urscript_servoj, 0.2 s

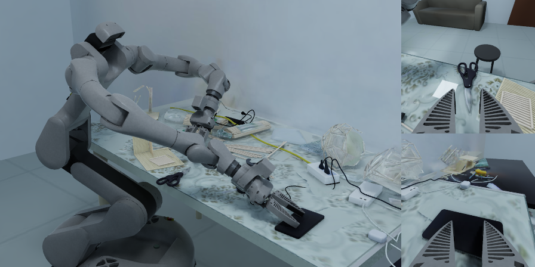R joints 31 -46 -112 -83 107 4 -36, 810 -263 25, 85 -6 -52, -7 -100 0, 63. L joints 12 73 43 -132 -40 31 -61, 338 17 88, -14 -72 -68, -98 19 -1, 55. Camera 970 -1610 792, -32 88 -34, 94 34 0
servoj([0.5468, -0.8061, -1.9493, -1.4409, 1.8757, 0.0750, -0.6325]) # right
rq_move(120) # right
servoj([0.2134, 1.2684, 0.7505, -2.2964, -0.7022, 0.5465, -1.0652]) # left
rq_move(138) # left

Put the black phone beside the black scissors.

servoj([0.5426, -0.8185, -1.9482, -1.4598, 1.8931, 0.0774, -0.6683]) # right
rq_move(121) # right
rq_move(135) # left
